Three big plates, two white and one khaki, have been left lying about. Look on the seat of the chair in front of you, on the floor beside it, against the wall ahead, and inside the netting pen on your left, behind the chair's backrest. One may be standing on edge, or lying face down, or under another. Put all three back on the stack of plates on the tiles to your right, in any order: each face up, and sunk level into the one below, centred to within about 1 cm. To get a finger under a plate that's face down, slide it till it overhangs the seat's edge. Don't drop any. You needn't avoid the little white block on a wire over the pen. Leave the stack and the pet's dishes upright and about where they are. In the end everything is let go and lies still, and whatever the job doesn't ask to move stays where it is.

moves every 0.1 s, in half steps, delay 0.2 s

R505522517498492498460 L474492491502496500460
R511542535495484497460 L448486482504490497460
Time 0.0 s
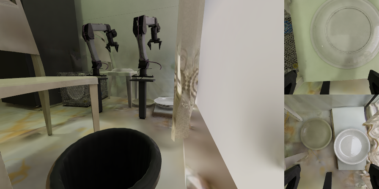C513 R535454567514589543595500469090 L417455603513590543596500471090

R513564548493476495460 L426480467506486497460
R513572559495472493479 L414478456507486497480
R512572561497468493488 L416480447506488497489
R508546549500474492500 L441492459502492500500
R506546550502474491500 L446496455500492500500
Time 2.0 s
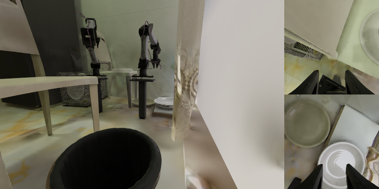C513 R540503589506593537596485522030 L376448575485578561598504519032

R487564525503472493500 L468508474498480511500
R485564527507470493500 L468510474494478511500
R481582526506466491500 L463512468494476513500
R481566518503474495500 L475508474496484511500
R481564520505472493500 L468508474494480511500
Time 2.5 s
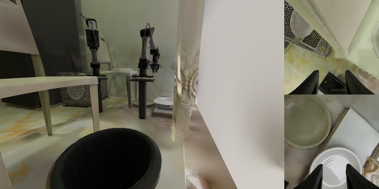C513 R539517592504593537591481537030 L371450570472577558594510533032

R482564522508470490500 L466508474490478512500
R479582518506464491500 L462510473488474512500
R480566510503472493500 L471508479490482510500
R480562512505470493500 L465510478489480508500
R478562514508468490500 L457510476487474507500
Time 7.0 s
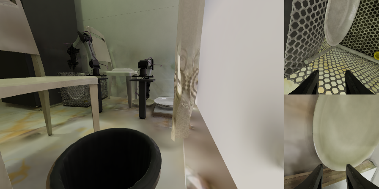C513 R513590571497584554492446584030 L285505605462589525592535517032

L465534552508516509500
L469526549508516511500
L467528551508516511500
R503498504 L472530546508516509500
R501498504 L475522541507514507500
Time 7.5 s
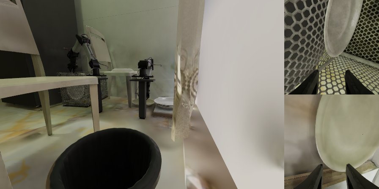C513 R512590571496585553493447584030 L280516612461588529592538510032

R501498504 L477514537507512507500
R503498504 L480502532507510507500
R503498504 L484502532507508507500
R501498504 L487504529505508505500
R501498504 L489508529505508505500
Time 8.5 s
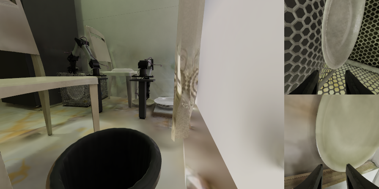C513 R512590571496585553493447584030 L276524617460586532591541503032

R503498504 L492494522507506503500
R503498504 L494496520506504501500
R503498504 L493496518504504501500
L495498515
L498500511
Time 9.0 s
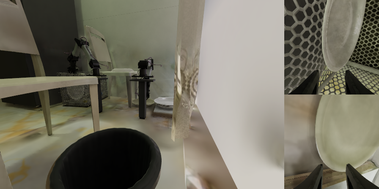C513 R513590571496585553493447584030 L275524618460585534591541503032

L501500506
hold
hold
hold
hold
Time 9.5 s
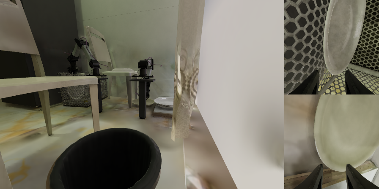C513 R513590571496585553492447584030 L275524620460585535591542502032

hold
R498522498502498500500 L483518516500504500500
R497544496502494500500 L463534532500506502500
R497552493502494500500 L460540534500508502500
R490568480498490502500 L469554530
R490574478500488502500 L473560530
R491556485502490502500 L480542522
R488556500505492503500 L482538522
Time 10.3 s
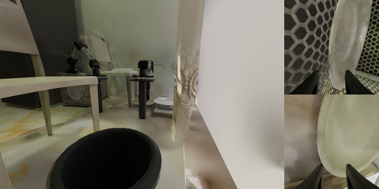C513 R513598572496584555491445583030 L268531625461584537591542499032

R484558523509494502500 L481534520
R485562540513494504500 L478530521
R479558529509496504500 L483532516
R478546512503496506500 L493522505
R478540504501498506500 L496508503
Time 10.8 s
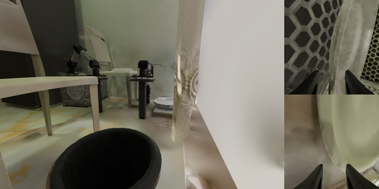C513 R513608579496579561488439578030 L264540630461584537590543499032

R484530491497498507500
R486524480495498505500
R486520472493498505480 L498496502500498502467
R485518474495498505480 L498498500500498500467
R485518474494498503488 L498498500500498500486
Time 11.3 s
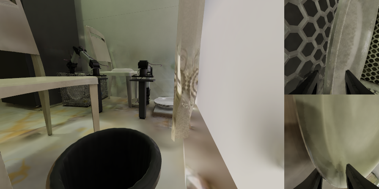C513 R512612583495577564489436576025 L264542630461584537591542498023

R491526465489502504494 L500498500500500500493
R493528463487502505495 L498498500500500500493
R493526463485502505495 L500498500500500500493
R493526465485502505495
R493510467485502505490 L502486500
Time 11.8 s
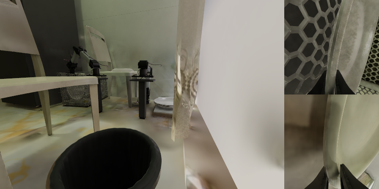C513 R512611585493573568486432572014 L263542631461584537590543498007

R494496469485502505490 L506476497
R493470475485504505490 L513456495
R493448487484502503490 L521436494
R495424505490502502490 L529412490
R495406527 L529388492
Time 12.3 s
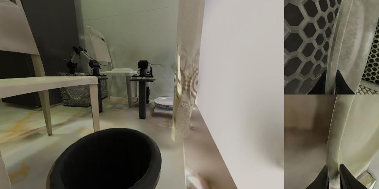C513 R511608582493576565489435575013 L264542630461585536591542498007

R501410536504500499490 L512384500506498509493
R508422543509502496490 L494388509511498514493
R512432549515502495490 L486404511513498514493
R513436555519504494490 L487424507511496512493
R513436559523502493490 L491432504510496510493
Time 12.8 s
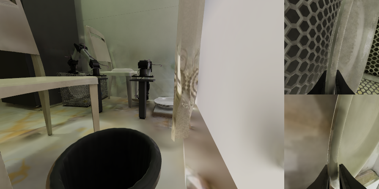C513 R510599578493583555493445583012 L270535628465588533592538496007

R514436562525502493490 L491432504510496510493
R515434566525502493490 L489426506510496510493
R515432568527502493490 L485420509511498512493
R514432571527502493490 L484418511513498514493
R514438571529500492490 L484420511513498514493
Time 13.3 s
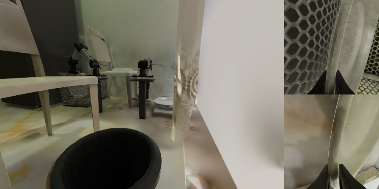C513 R510596577494585552496448585011 L271535627467588533593537495007

R512442571529498494490 L482422512513498514493
R512444573531496492490 L484424511513498514493
R512444573531496492490 L484428511513498514493
R512446573531496492490 L484428511513498514493
R512446573531496492490 L482432512511498512493
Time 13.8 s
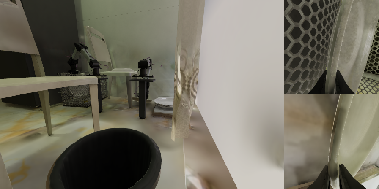C513 R510595576495586551498449586011 L271533627466588533593537495007

R512448571529496492490 L482444514511498512493
R510454563527496493490 L485466509508498509493
R507466547523496493490 L491488506505498505493
R503480528516498497491 L496502503
R501490514510498498491 L500508500
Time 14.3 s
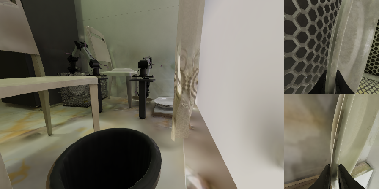C513 R512590583497582558496442582009 L269524629461584537590543498007

R499496506 L502508498
L502508498
R498504498 L502508498
R497506494 L500506498
R499506494 L500506500
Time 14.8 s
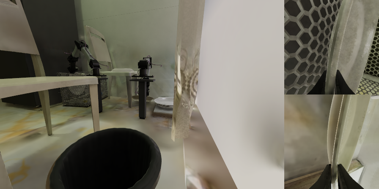C513 R512587586497578563495437578008 L269524629460584537590543499007

R498506492 L500506500
R498508492 L500506500
R498508492 L500506500
R498506492 L502506500
R497506494 L502506500
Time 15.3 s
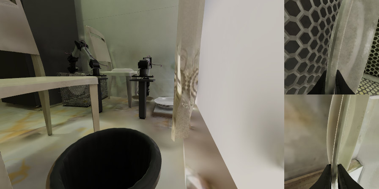C513 R512587586498577563494437577008 L269524629460584537590543499007

R499506494 L502506498
R499506494 L502506498
R498506492 L500506500
R497506493 L500504500
R497506493
R500518490
R503530485
R503552475
R505566462494500499493
R506580456490502500508
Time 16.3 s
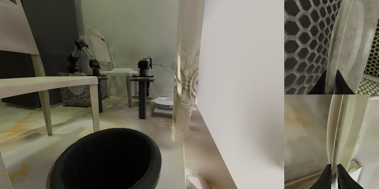C513 R512589587496575566494434575008 L269524629460584537590543499007

R506590446484502501500
R505594444480504502514
R507582454482504501500
R507560474490504500500
R511536506501502496493
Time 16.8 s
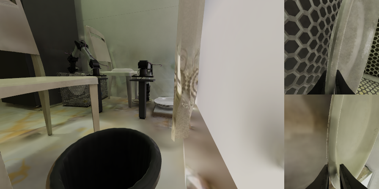C513 R512601583495575566493434575013 L269524629460584537590543499007

R513520516506502497500
R512518508504502497504
R499512496500496498515
R488506490499492496512
R484500493499490496500
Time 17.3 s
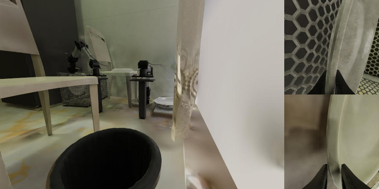C513 R513611581495578563494437577017 L269525629461584537590543499007

R484500499502490498500
R482502501502488498500
R483504505502488498500
R481506508502488498500
R485504507500490498500
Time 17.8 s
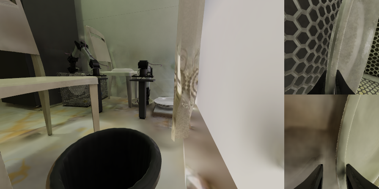C513 R510613579492578562489438578029 L269524629460584537590543499007

R489504508
R494504511
R496504511
R497500507
R499498504
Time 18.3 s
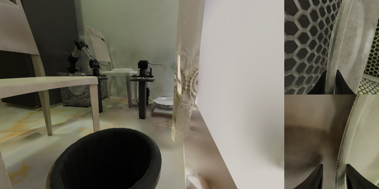C513 R508614580489579561485438577029 L269524629461584537590543499007

R499498504
R499498504
R499498504
R501498504
R503496504
R503496504
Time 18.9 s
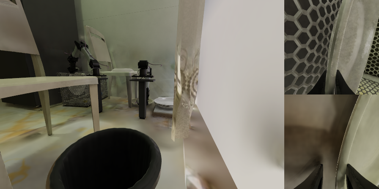C513 R508614581489579561485438577029 L269524629461584537590543499007

R503498504
R503498504
R505498503
R505498503
R500498512504502499500
R498498519508500500500
R497500525508500500494
R497502525509502502494
R497504515505502503500
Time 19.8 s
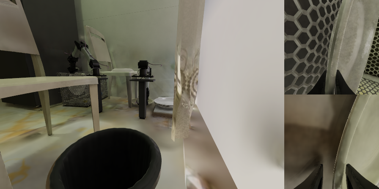C513 R508614582489578562484437576028 L269524629461584537590543499007

R497504505
R498506498500502502495
R497506496500502502495
R497506496500502502478
R498502498502502502480
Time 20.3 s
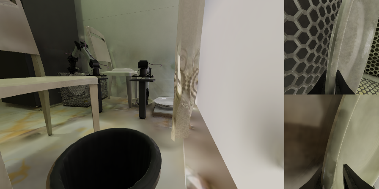C513 R507614585489576564484435574022 L269524629461584537590543499007

R499504496500500502488
R499524474486502501492
R498530468482502501493
R498530468482502501493
R498528470482502501493
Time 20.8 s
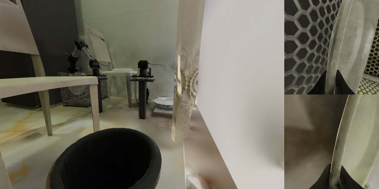C513 R507611589488570570484429568008 L269524629461584537590543499007

R498516470482502501493
R499502472484502501493
R497476476484502501493
R497450482488502502493
R499424494492502502493
R503406514502500502493
R512390530511500502493
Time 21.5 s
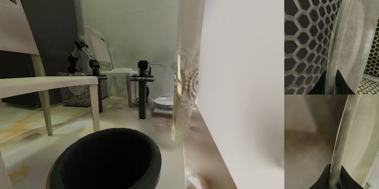C513 R507608585488574566485433573008 L269524629461584537590543499007

R519378547519500502493
R518396560527498501493
R516416570533498502493
R510438571533496502493
R505444566533496502494
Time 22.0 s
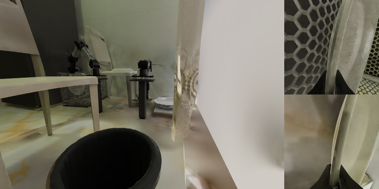C513 R508597580489581557487442580007 L269524629461584537590543499007

R505444566531496502494
R505444566531496502494
R504444564531496500494
R505450558528496499494
R503458548526496499494
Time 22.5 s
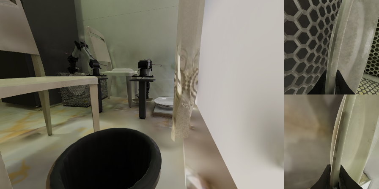C513 R509595582489580559487440579007 L269524629461584537590543499007

R502464540524496499494
R503466538522498498494
R505470536520498496494
R504476530516500497494
R504482522512500498494
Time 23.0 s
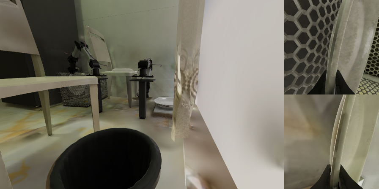C513 R508592585487576563487435575007 L269524629461584537590543499007

R503490514508500498494
R501496506
hold
hold
hold
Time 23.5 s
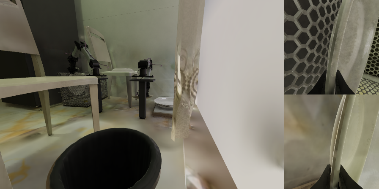C513 R509590588488572568486431571007 L269524629461584537590543499007

hold
R503498483492508500494 L507472495
R504496469486516501494 L512446488502504500493
R514490465484524499494 L517418482
R521488471485532499494 L521388482505506503493
R527486481487536496494 L521366482509508506493
R524490487489532496494 L518388486509508506493
R525488493493534495494 L520402480509508504493
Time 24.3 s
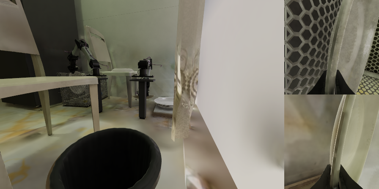C513 R510587584493576565493435575007 L271518627462585536591542497007

R528488497495536497494 L526414477506508501493
R530484496495540497494 L533410471506510501493
R528486497495534495494 L530420476506508501493
R528484499499536494494 L541412478507512503493
R531484500501538494494 L547412481507514503493
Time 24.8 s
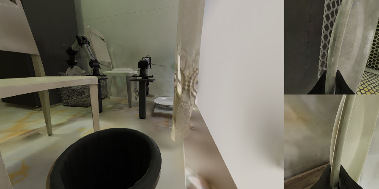C513 R513583585504576565505435576007 L271501624457581540588547499007

R534482497501542494494 L551408478508514500493
R532484496501536494494 L552428484506516499493
R536480499502538491494 L560428482506518499493
R538478497504538491494 L562428482506518499493
R540476494504542491494 L566422475506518499493
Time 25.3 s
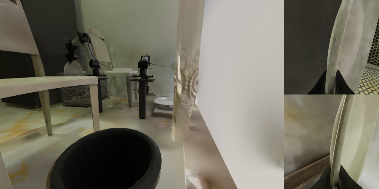C513 R515580586513575565516434573007 L272486620452577542585553500007

R535482493504536491494 L565440479505518495493
R539482490504538489494 L568444474503518495493
R542480488506540489494 L570448470501518496493
R546476485506544487494 L566442463502514500493
R542478486506540487494 L550448466502512502493
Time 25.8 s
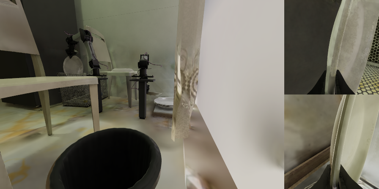C513 R518576587524572565528431567007 L278470616449573546581558498007

R545480481506542487494 L545442461503508506493
R546482475506544487494 L542440455503506507493
R550484466505548485494 L544434445502504510493
R547484468503542485494 L538444454502502510493
R548486466503542483494 L537442450502500512493
